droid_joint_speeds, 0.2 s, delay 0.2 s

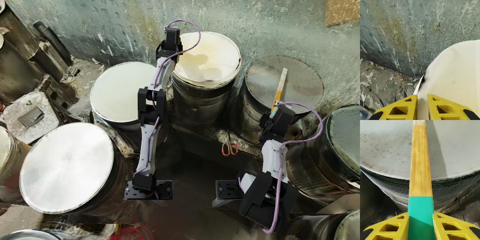R joints -28 60 28 -3 -1 -1, 286 -348 932, 73 -37 -58, -45 -89 0, 18. L joints -12 142 133 -20 -13 -7, 677 97 999, 88 4 -47, 5 -100 0, 9. Camera -122 45 1694, 46 2 -89, 0 -100 -2

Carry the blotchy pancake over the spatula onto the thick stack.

[0.00, 0.25, -0.02, 0.23, 0.02, 0.02, 1.00, 0.01, 0.04, 0.06, -0.05, 0.02, -0.02, 1.00]
